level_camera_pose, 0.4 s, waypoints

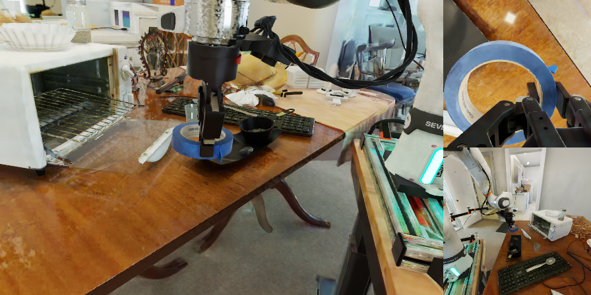R -12 208 445, -3 100 0, 14 0 -99, 20. Camera 307, 3 42 90, 100 -6 0
R497552361497600500514500401020

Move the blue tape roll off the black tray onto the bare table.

R486564347501600501514501401000
